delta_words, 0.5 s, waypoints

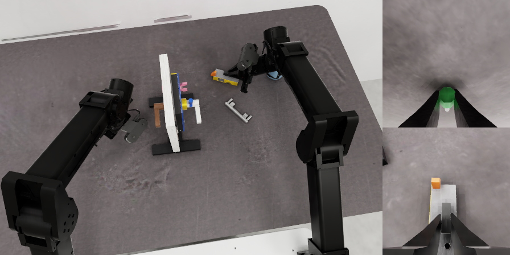R 128 711 463, -67 71 22, 30 -1 95, 10. L -258 728 285, -32 93 20, -56 -2 -83, 17. Camera 747, -1 94 35, 100 1 0

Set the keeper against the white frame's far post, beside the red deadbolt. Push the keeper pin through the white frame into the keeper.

R left 1 tipaway 0 close 10 L left 1 up 1 tipaway 0 close 17
